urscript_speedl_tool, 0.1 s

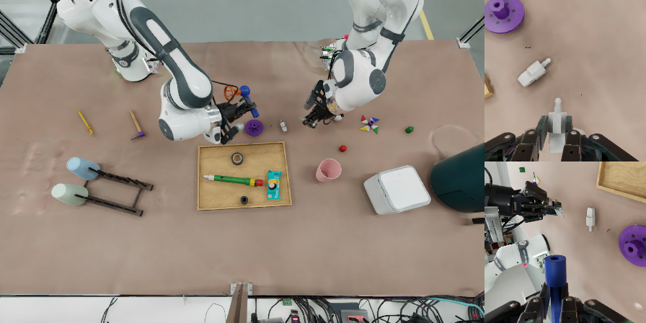R 19 739 490, 71 47 53, -51 86 -8, 14. L 264 870 504, -33 93 17, 47 1 89, 21. Camera 933, -2 94 34, 100 2 0

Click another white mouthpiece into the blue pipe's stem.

speedl(in_tool([0.000, 0.000, 0.000, 0.00, 0.00, 0.00]), a=5) # right
rq_move(255) # right
speedl(in_tool([0.038, -0.064, -0.022, 0.01, 0.04, 0.14]), a=5) # left
rq_move(255) # left
